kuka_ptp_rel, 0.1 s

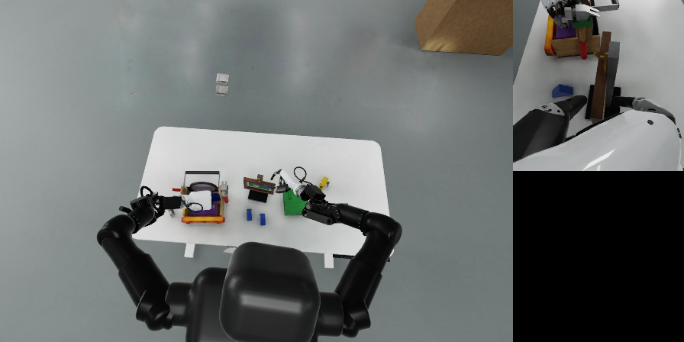R joints 81 -30 -20 89 -37 -22 -16, 462 -56 168, 3 77 -64, 100 -7 -4, 30, tips -19 116 201, -19 171 220, -32 110 174, -53 115 167, -72 125 156. L joints -62 39 20 -62 132 36 -22, 377 238 65, -1 4 -100, 14 -99 -4, 25, tips 30 114 189, 33 176 200, 39 126 148, 60 131 142, 82 134 135. Camera 37 5 1247, 41 0 -91, 4 -100 1

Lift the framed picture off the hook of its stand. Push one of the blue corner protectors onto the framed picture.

R: GRIP(35.5)
L: PTP_REL {A1 0.20, A2 -0.01, A3 -0.03, A4 -0.04, A5 0.20, A6 -0.04, A7 0.07}
L: GRIP(40.0)
L: SET_thumb({thumb_x 0.1, thumb_y -1.4, thumb_z 0.0})
L: SET_index({index_x -0.2, index_y 4.6, index_z 0.1})
